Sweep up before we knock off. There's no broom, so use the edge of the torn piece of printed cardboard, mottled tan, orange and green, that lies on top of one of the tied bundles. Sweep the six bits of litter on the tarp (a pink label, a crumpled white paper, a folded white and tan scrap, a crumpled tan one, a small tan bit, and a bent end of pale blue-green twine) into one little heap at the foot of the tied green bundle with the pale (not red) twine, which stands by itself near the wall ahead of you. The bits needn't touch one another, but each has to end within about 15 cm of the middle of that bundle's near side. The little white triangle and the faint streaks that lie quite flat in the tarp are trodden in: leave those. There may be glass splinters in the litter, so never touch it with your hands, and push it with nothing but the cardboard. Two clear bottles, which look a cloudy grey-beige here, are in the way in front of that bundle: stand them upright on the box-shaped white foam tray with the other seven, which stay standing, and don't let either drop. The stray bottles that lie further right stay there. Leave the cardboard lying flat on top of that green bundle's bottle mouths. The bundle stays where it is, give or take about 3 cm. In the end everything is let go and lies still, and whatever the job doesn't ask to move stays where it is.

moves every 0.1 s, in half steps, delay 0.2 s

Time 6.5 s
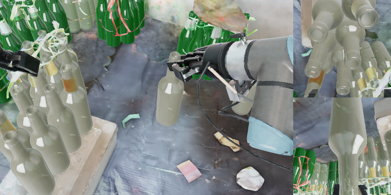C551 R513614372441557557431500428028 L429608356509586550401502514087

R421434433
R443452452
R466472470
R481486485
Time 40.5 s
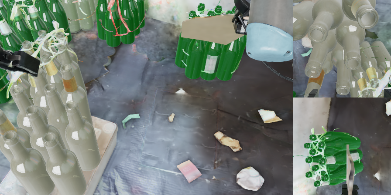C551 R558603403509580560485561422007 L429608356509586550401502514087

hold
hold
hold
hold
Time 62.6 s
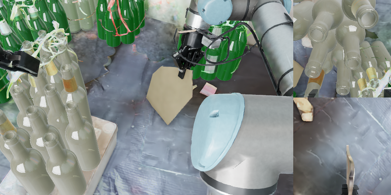C551 R532665411485596476418474449006 L429608356509586550401502514087

R544502529504500494493
R542502529504500494493
R542502529504500494493
R542502529504500494493
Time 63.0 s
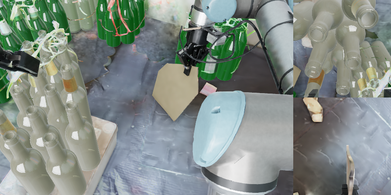C551 R537665414487597478418477448006 L429608356509586550401502514087

R544502529504500494493
R544504529504500494493
R544504529504500494493
R544504531504500494493
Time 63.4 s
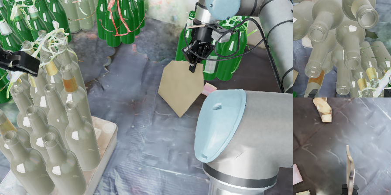C551 R542665418490597480417480448006 L429608356509586550401502514087

R542504529504500494493
R540504529504498494493
R540502529504498494493
R542502529504498494493
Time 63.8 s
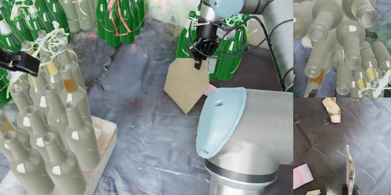C551 R546664421492598481417483447006 L429608356509586550401502514087

R542502529504498494493
R542502529504500494493
R542502529504500494493
R542502529504500494493
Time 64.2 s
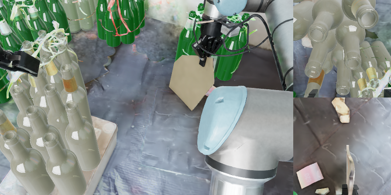C551 R551664425495598483417486446006 L429608356509586550401502514087

R540502527504500494493
R534502524504498494493
R529502520
R511460507
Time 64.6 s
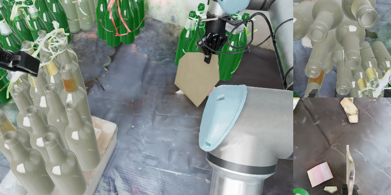C551 R556663428497599485416490446006 L429608356509586550401502514087

R496418494
R489422491
R489440491
R491464493
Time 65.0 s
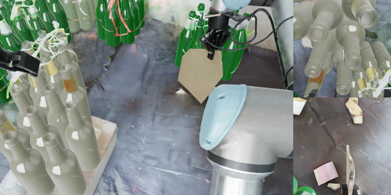C551 R557658429499599486417491446006 L429608356509586550401502514087

R496482496
R498492498
R498496500
hold
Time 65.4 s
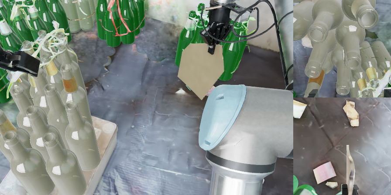C551 R556653428499599486417491446006 L429608356509586550401502514087

hold
hold
R500506500
R500506500
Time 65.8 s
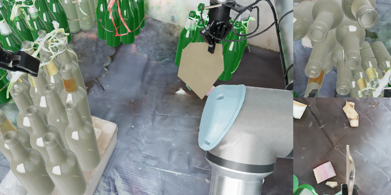C551 R556652428499599486417491446006 L429608356509586550401502514087

R500506500
R500506500
hold
hold
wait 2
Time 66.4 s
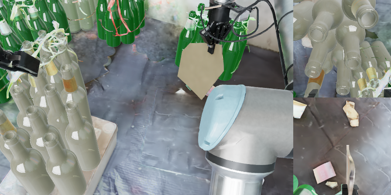C551 R556653428499599486417491446006 L429608356509586550401502514087

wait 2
R506498494
R523496478496494500493
R545494453494484500493
R575488423490474501493
R601488387484464501493
R620490352480454503493
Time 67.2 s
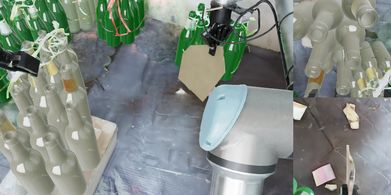C551 R559654425499599483419490443006 L429608356509586550401502514087

R632494317476446506493
R634500286472440508493
R628508261471436512493
R595508309477450512493
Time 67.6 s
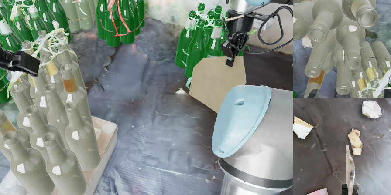C551 R573653407502597475432483429006 L429608356509586550401502514087

R584514298477450514493
R574520292477450516493
R567524277475448520493
R559530273473450522493
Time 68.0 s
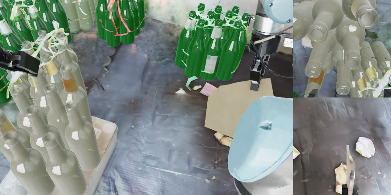C551 R585655382504594465450472418006 L429608356509586550401502514087

R546530286475454522493
R532528317479462519493
R521522362485472515493
R512514411491482511493
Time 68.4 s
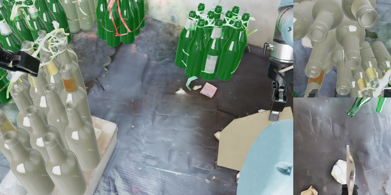C551 R592658355504590456471459414006 L429608356509586550401502514087

R506508447494488506493
R504502474498494502493
R503500488
R504498494
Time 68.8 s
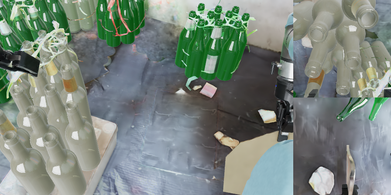C551 R593660345503588453479454414006 L429608356509586550401502514087

R502498496
hold
hold
hold
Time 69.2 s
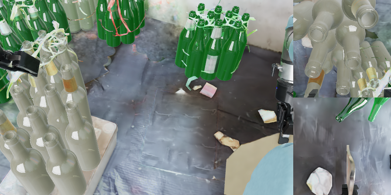C551 R593660344504588453480455413006 L429608356509586550401502514087

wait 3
R502512504
R502524506
R505536508
R505544508500502502493
R505548510
